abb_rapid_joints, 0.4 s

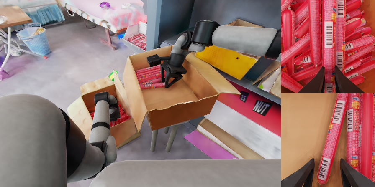R joints -66 38 -63 -98 8 32 -74, 499 -48 474, -14 27 -95, 97 23 -8, 39. L joints -4 -3 10 -79 4 72 3, 520 219 171, 21 -2 -98, 17 -98 6, 13. Torso joints 127. Base. Camera 64 58 864, 69 0 -72, -1 -100 0
T_ROB_R: MoveAbsJ [-65.8,38.0,-63.1,-98.0,7.7,32.1,-74.5], vmax, fine, tool0;
T_ROB_R: g_MoveTo 39.0;
T_ROB_L: MoveAbsJ [-4.4,-3.2,9.8,-78.9,3.6,71.6,2.9], vmax, fine, tool0;
T_ROB_L: g_MoveTo 13.4;
Set_torso [127.2];
Set_base [0.0,0.0,0.0];

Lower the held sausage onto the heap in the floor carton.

T_ROB_R: g_MoveTo 7.2;
T_ROB_L: MoveAbsJ [-4.4,-3.2,9.8,-79.0,3.6,71.6,2.9], vmax, fine, tool0;
T_ROB_L: g_MoveTo 27.2;
